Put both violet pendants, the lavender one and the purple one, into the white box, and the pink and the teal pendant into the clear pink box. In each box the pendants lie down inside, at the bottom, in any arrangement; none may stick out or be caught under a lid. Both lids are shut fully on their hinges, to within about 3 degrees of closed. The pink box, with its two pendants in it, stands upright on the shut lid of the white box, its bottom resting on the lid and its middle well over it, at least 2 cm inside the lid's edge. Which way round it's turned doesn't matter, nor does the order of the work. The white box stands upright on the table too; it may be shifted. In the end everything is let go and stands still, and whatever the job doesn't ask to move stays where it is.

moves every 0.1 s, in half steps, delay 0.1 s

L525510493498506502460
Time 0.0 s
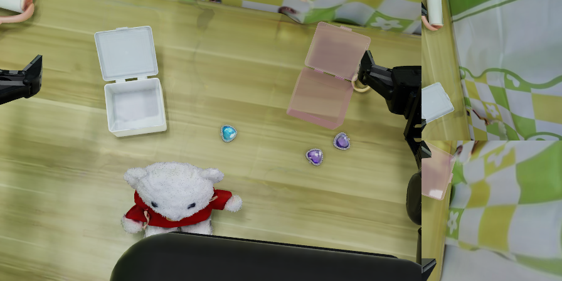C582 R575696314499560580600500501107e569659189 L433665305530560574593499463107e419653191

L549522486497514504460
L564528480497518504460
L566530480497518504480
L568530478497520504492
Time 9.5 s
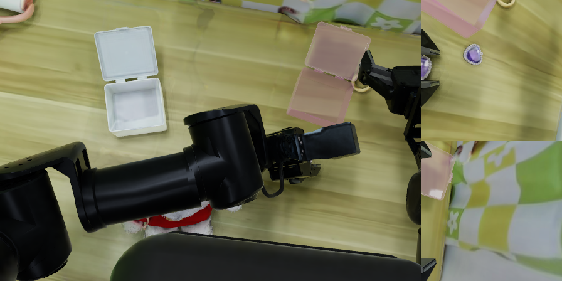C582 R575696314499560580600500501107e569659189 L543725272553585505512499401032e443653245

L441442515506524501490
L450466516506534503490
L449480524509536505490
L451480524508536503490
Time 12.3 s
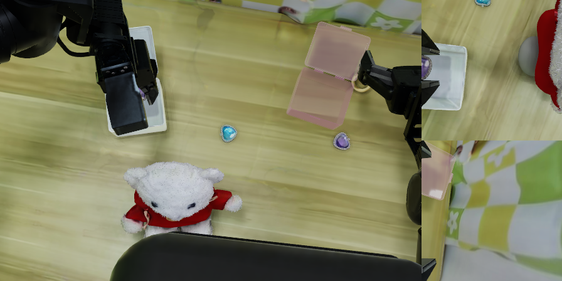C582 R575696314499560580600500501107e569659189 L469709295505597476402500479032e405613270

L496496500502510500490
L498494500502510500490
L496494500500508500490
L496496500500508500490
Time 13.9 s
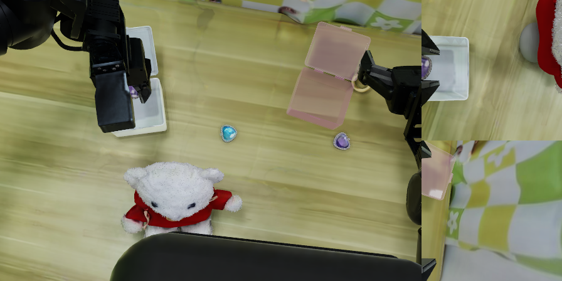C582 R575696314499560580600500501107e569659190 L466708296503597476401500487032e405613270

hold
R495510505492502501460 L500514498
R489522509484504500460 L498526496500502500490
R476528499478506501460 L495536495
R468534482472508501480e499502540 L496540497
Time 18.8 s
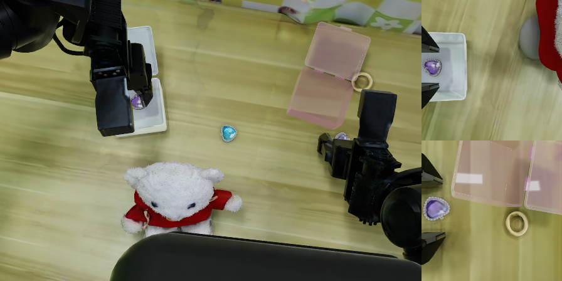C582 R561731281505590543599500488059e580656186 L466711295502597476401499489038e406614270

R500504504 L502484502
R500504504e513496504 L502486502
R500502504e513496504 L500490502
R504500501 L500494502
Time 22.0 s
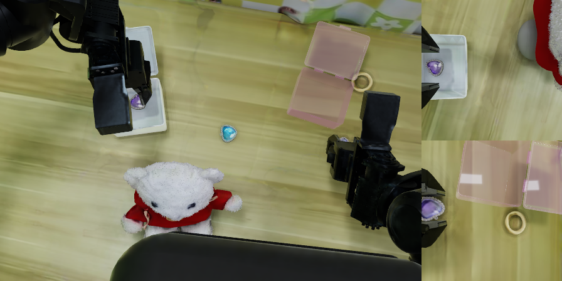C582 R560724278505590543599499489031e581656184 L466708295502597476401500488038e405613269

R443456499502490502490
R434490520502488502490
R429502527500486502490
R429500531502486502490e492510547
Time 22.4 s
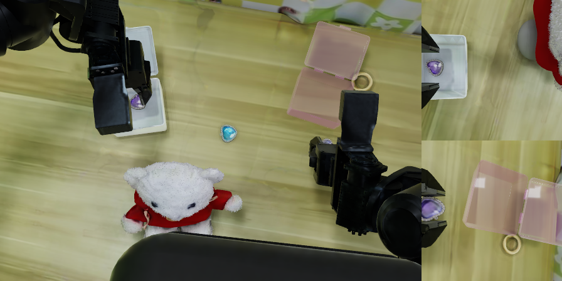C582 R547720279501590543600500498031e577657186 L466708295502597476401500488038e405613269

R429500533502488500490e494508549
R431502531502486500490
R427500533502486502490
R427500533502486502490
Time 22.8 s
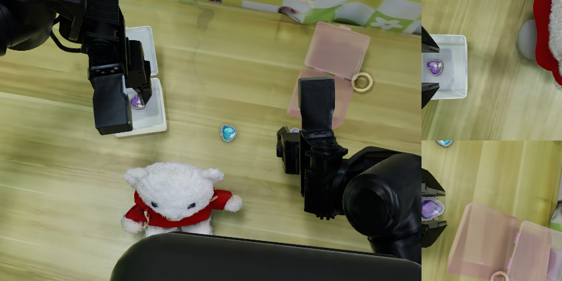C582 R534721284497590543600500507031e574658195 L466708295502597476401500488038e405613269

R431500531502488502490
R458498519502492500490
R474512519e510498535
R483526522500498500490e517496538
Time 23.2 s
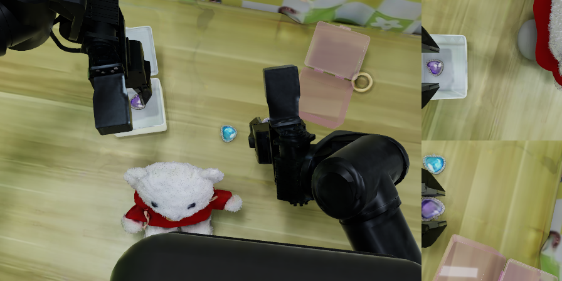C582 R524722288494590543599501512031e571659202 L466708295502597476401500488038e405613269

R491528521
R490518519502496500490
R490512515
R494510513
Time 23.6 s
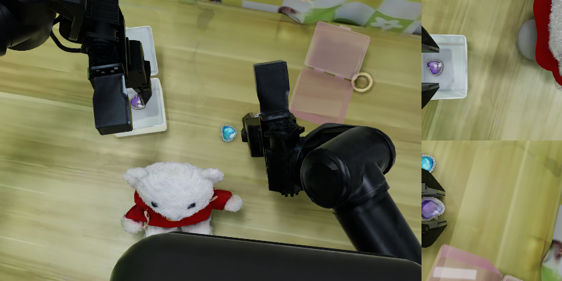C582 R523727291494590543599500514031e573659207 L466708295502597476401500488038e405613269

R495510511e511496521
R495510509e513494521
R501512512
R497512510
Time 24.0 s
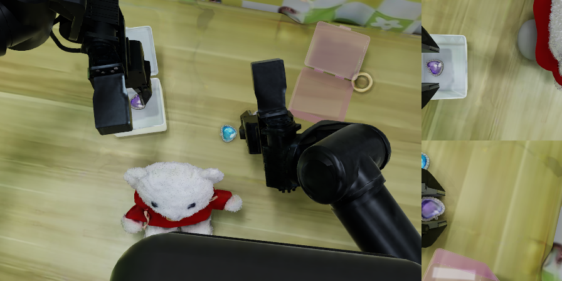C582 R522730292494590543599500514031e574658209 L466708295502597476401500488038e405613269

R497508508
R497502504
Re507498507
Re507498507
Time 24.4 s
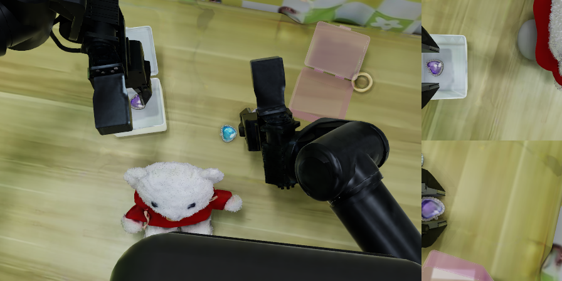C582 R522731294494590543599500514031e574658211 L466708295502597476401500488038e405613269

hold
hold
hold
R502502500500500500514
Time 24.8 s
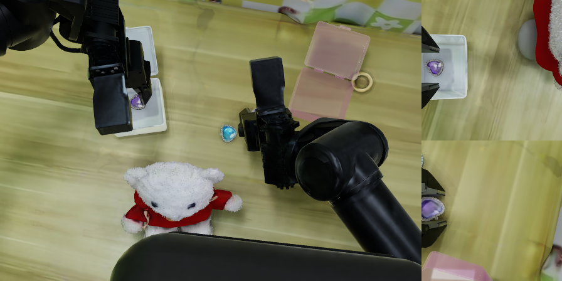C582 R521731294493590543599500515031e575658211 L466708295502597476401500488038e405613269

R502502500500500500508
R503478490
R503454477
R500426464500494500500
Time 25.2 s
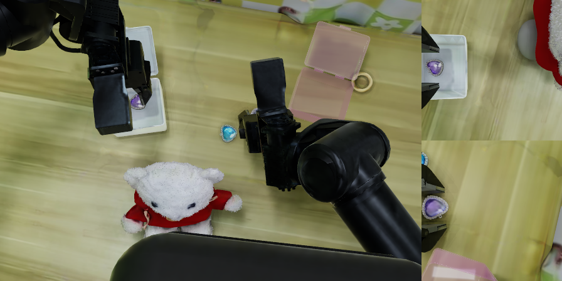C582 R522727292494590543599500515039e576657210 L466708295502597476401500488038e405613269

R498412452498486498500e528496480
R494414454498476498500e532492498
R495422458498468496500
R496428464499466494500
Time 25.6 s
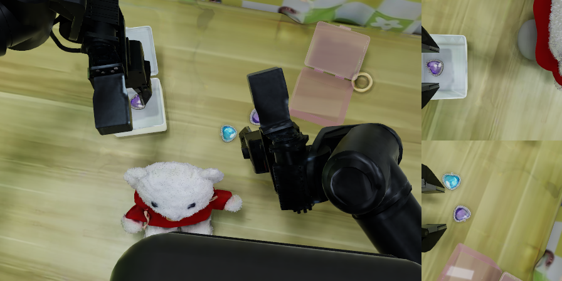C582 R521710280489592538595498532039e581657208 L466708295502597476401500488038e405613269

R492432467500466496500
R492446465500466496500e535482538
R492456465499468494500e546474547
R499470462499466490500
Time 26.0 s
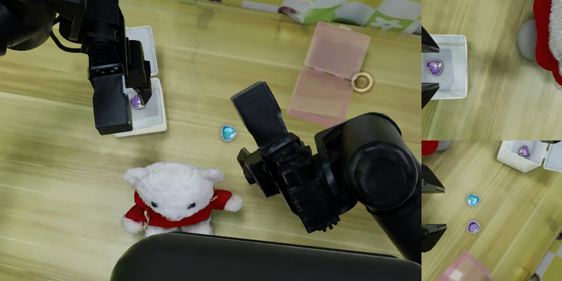C582 R519699271484593532584496554039e585654213 L466708295502597476401500488038e405613269

R493476463497464494500
R491482461497464494500e534472546
R493486461499466494500e537466552
R495492460499464492500
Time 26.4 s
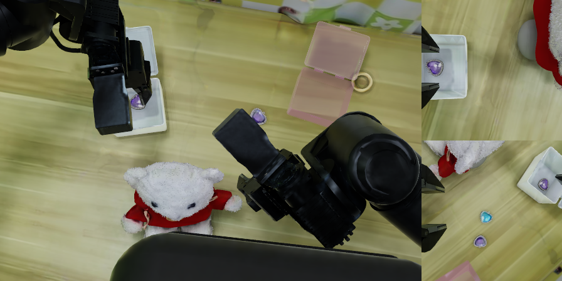C582 R518696262480595525567495574039e590650221 L466708295502597476401500488038e405613269

R493496459497464492500
R493500457497464494500
R491504457497464494500e512472545
R493508459497464492500e513468553
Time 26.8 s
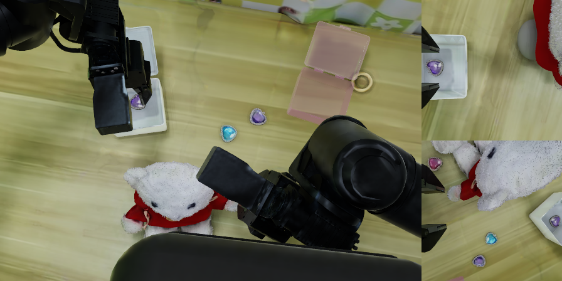C582 R516697251479596516546495589039e592646228 L466708295502597476401500488038e405613269

R495510460497464492500
R495516458497464494500
R491522457497464494500
R493530457497464494500
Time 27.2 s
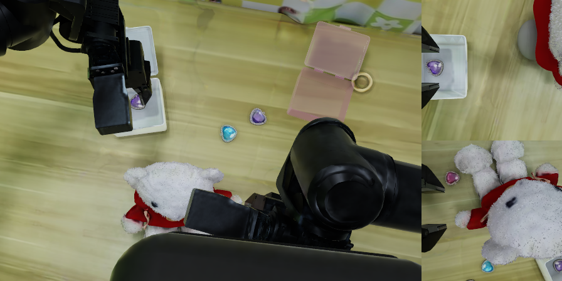C582 R515701242480598508521497598039e592641237 L466708295502597476401500488038e405613269

R493534457497466494500
R495520472500478496500e490480533
R495518476500482498500e490478535
R498524482500482496500
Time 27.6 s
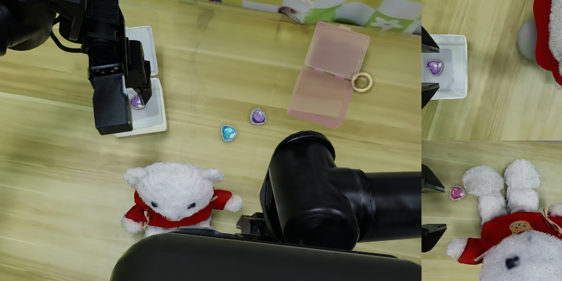C582 R513707236482598503504497600039e590638243 L466708295502597476401500488038e405613269

R497524478498482496500
R496520482498486498500e486478534
R498512486498490498500e488472536
R503510494500490498500
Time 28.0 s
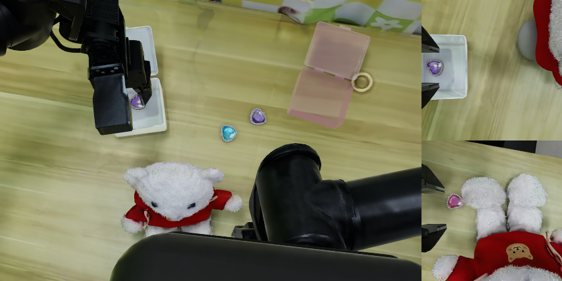C582 R513711232484599499494500600039e587635248 L466708295502597476401500488038e405613269

R501510492500492498500
R499510490500492498500
R497510490500492500500e482472534
R499510490500494500500e481466539
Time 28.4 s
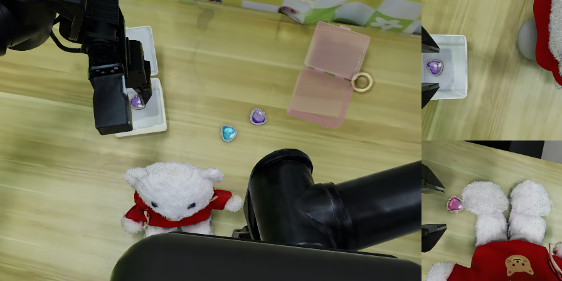C582 R512713229484599498489501599039e585633251 L466708295502597476401500488038e405613269

R506510501501494496500
R504504500
hold
hold
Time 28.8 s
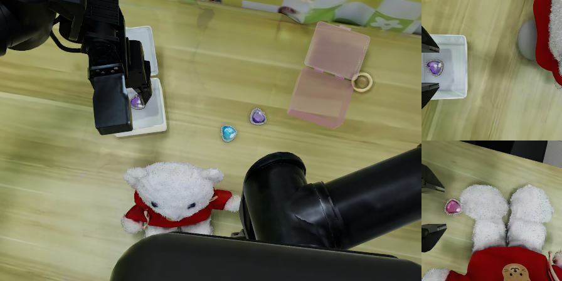C582 R512715230486599498486500599039e583630255 L466708295502597476401500488038e405613269

hold
L522502501498492498520
L545504503496486499520
L564508500494484497513
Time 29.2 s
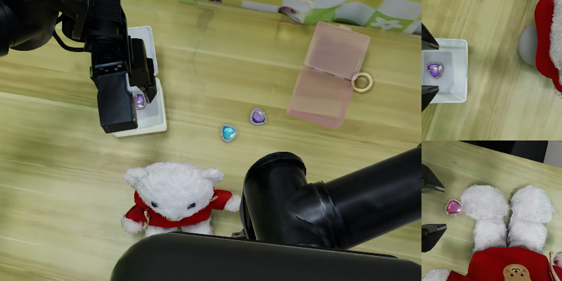C582 R513714230486599498486500599039e583630255 L470709296504597475401500483054e407614270

L572510499492480497500
L564510500494482497500
L564510500494484497500
L568510500492480497500
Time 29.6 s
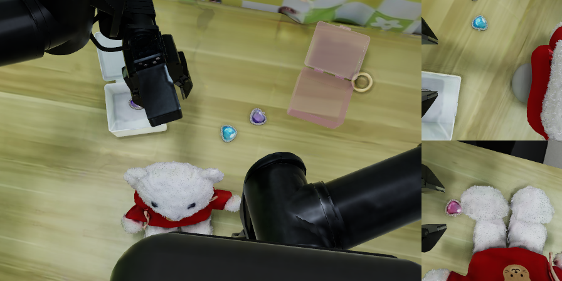C582 R512714229486599498486500599039e583630255 L483710296511595471405501469057e415618273

L568508498494482497500
L566510498494482497500
L570510499492480497500e546534498
L568508500492482497500e544534497
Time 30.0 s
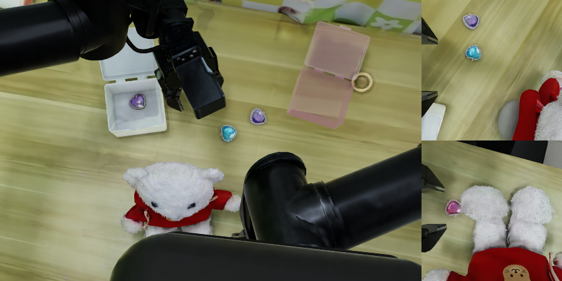C582 R512714229486599498486500599039e583630255 L497712297517593469410501456057e423623274

L566508498492482497500
L556508499494484497500
L548506498496488497500
L538506499496490499500
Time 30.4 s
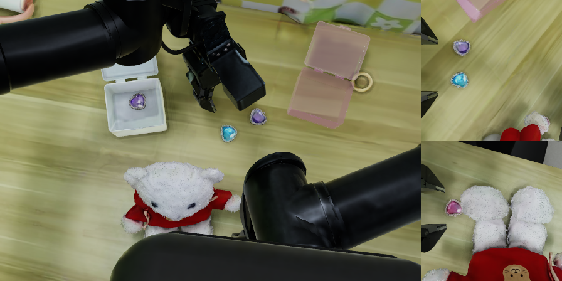C582 R512714229486599498486500599039e583630255 L509713297522592467416501446057e430627273

L528504499496492499500
L524504499498494498500
L520504500498494500500
L520502498498496500500
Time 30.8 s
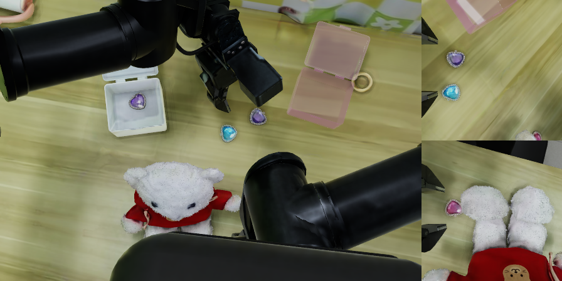C582 R512714229486599498486500599039e583630255 L513714298524591466418500442057e434628273

L516502498498496498500
L514502496
L512504499498496500500
L514502498
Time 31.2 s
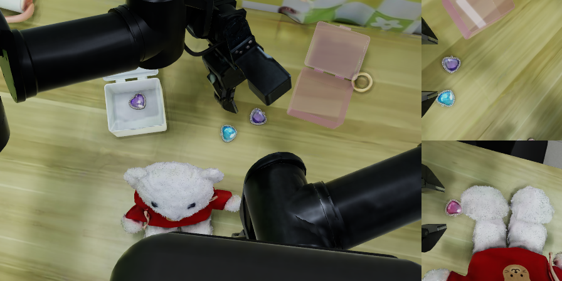C582 R512714229486599498486500599039e583630255 L516714297526590466420500440057e436629273

L514502498498496498500
L510502497
L504502498
hold
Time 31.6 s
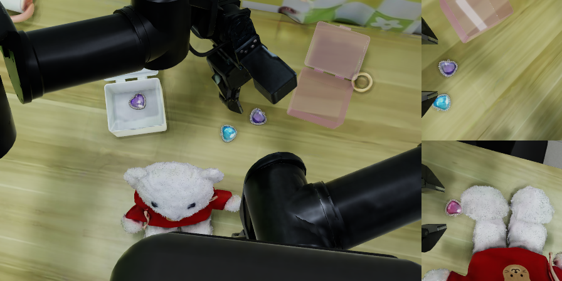C582 R512714229486599498486500599039e583630255 L518714297527590466421500438057e437630273

hold
hold
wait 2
R498526496500500500518 L505524491
R497548494500498502518 L510546483
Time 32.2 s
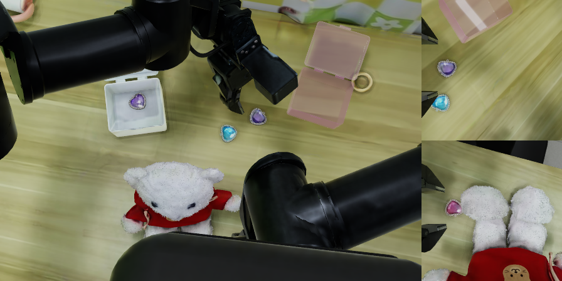C582 R512716230485599499486499599045e582630255 L519716297528590466422501438057e438630273

R501536490498498500513 L506536483
R501532492 L504532485
R494536497 L506534487
R499536492 L506536481
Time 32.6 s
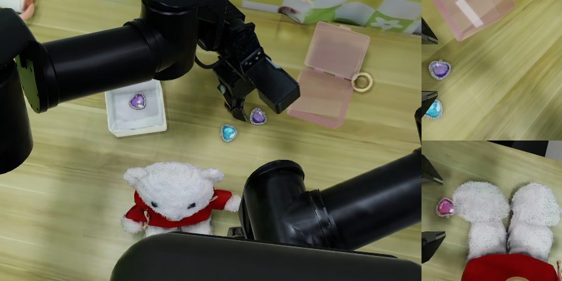C582 R512724229485599498485500599057e581631254 L521723294528590466422500438057e442633271

R497530492 L504530485
R499522494 L503522492
R497518494 L501518492
R498516496 L501516494
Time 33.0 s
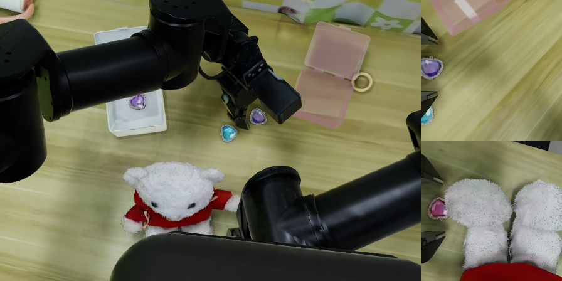C582 R511729229485599498485500599057e580633254 L522728292528590466422500438057e445635270

R498514496 L501514494
R498512496 L501514494
R498512496e500516486 L501512494
R498512496e500516484 L501512494
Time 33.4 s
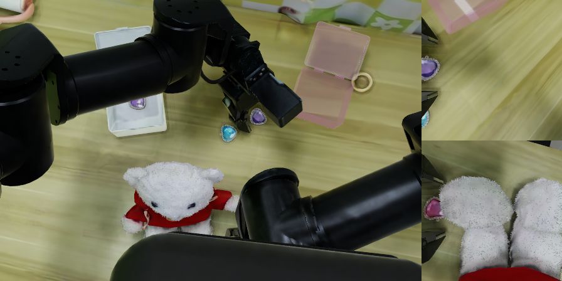C582 R511731229485599498485500599057e579634253 L523730292528590465422500438057e447636269

R499512494 L501510496
R500506498 L500508496
L498504498
L498502498
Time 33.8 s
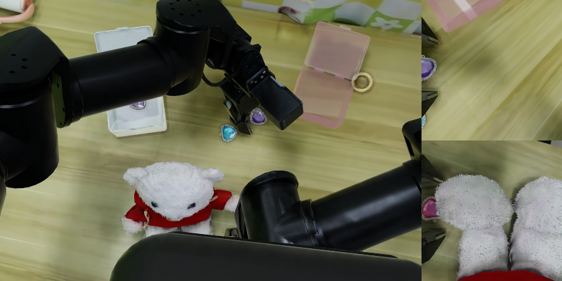C582 R511732229485599498485500599057e579635252 L523731291528590465422500438057e448636268

hold
hold
hold
hold
hold
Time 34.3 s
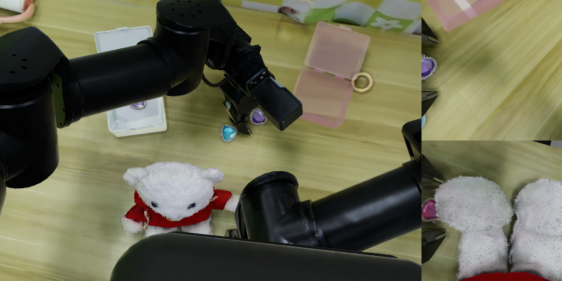C582 R511732228485599497485500599057e579635252 L523731291527590466421500438057e448636269

hold
R498500500500500500465 L500500500500500502465
R498500500500500500465 L498500500500500502465
R500500500500500500476 L498500500500500500476
R504500501500500500492 L496504499500500500492
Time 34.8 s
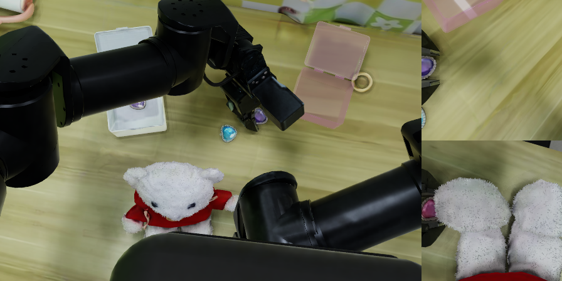C582 R510732228485599497485501599030e579635252 L523731291527590465421500439030e448636269

R504500501502500500493 L496504499500500502493
R502500502502502500493 L496504500500498502493
L496504500
L496504499
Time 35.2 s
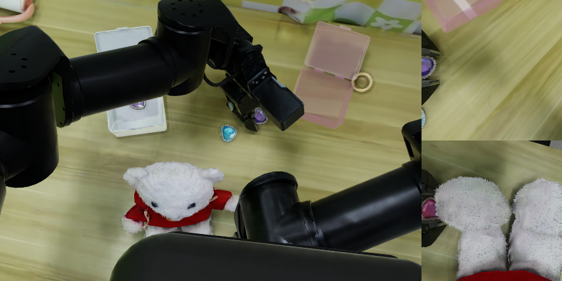C582 R510732228485599498486500599030e579635251 L523731291527590466421500438030e448636269

L496504499
L496504499
L496504499
L496504499
L496504499
L496504499
L496504499
L496504499
L496504499
R504472501 L493488505
R508446503 L487472512
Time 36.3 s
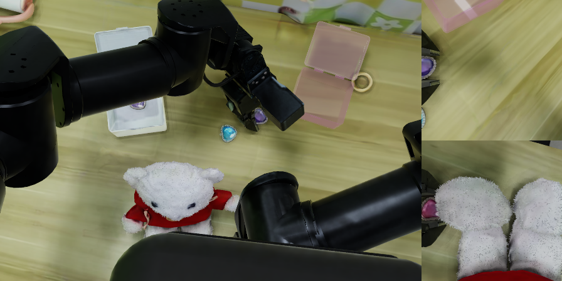C582 R512730228486599498486500599030e580634252 L522731291526590466421499438030e447636269

R511436521500492500490 L486462518
R519438536502488500490 L488458520502502498490
R519444544504488500490 L486462516
R525466555504482500490 L482460516502504498490
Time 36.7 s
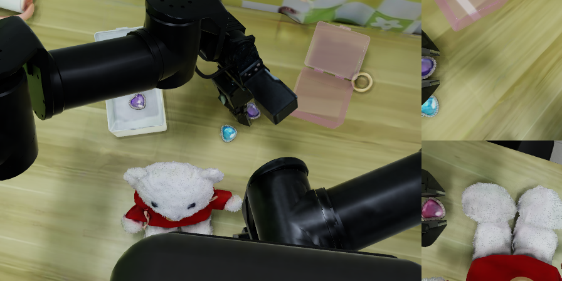C582 R515718232487599496480501598030e584627257 L519724293526590466421499439030e441633271

R529484569506474499490 L476456515502506500490
R535492568508476497490 L478458515
R534490566505474495490 L469470510502508498490
R534490566503472496490 L456480501502514500490
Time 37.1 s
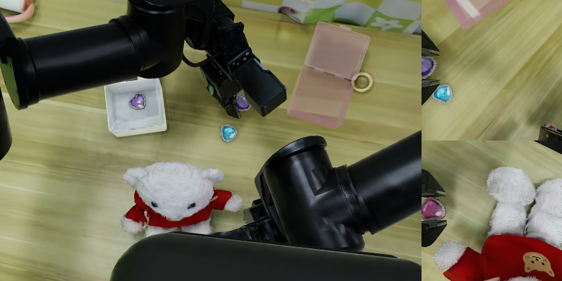C582 R520716243488599495463500593030e585613264 L513717295524590465418500443030e434630272

R534492566505476495490 L454486502502514502490
R537492568507476495490 L455486497504514500490
R537492568505472495490 L449484498504514500490
R534492564505476495490e509450507 L453486498502512502490
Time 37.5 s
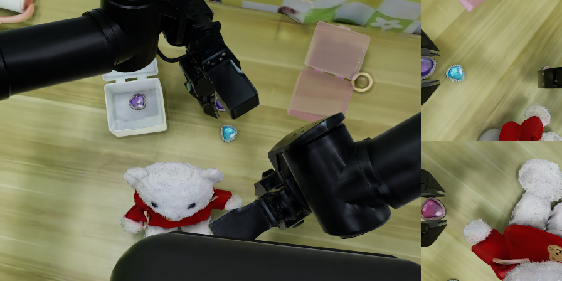C582 R527715255490599495445499584030e585600268 L502715294520591464412500452030e427628272

R536492566505476495490e512458503 L456486499504514501490e467494492
R536494564504476498490 L451486496504516500490e465494490
R536494566505478495490 L455488497502512500490
R536492564503476496490 L455488497502512500490
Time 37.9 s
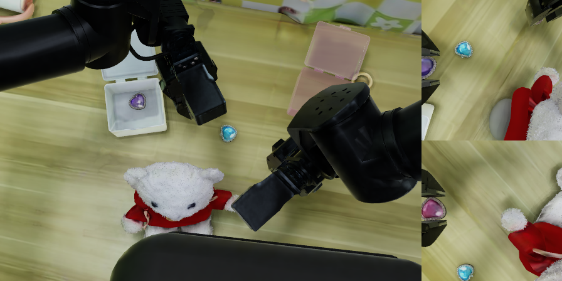C582 R533714268493600496432498573030e586591269 L492714293515592464408500461030e420625271

R534490566503474496490 L453486498504516500490
R536492566505478495490e512480497 L452488500504514501490
R534492564505476495490e513486494 L455486497504514501490
R536494562503476496490 L451486498504514501490
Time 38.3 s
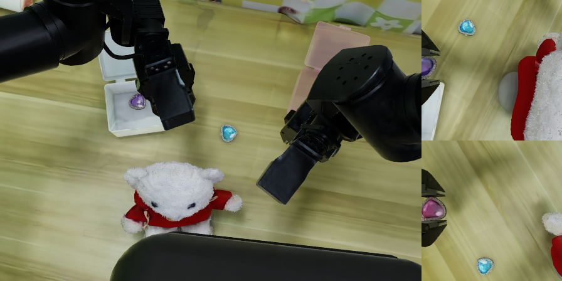C582 R539712280496600497419498559030e587586270 L483712291511593465404500472030e414623270

R534494560503478496490 L456488499502512500490
R531492559503478496490 L462488499502512500490
R529492553504480498490 L468490500502510502490
R526494547504484498490e508502497 L474490501502508502490
